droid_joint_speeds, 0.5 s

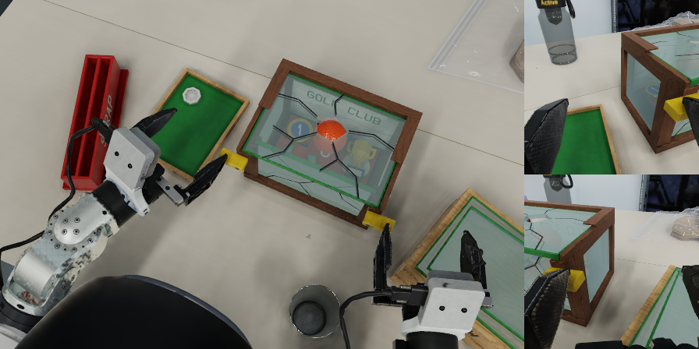R joints -1 -15 -6 -37 18 31 16, 310 -132 120, 92 37 -10, 37 -93 1, 83. L joints 5 25 10 -41 -24 28 -9, 297 161 118, 95 -29 -10, -29 -96 0, 83. Camera 99 -34 681, 32 17 -93, 46 -89 0

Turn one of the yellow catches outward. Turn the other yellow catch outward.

[0.20, 0.00, -0.01, -0.18, 0.02, -0.01, 0.00, 0.00, 0.20, -0.02, 0.04, -0.17, -0.01, -0.02, -0.01, 0.00]
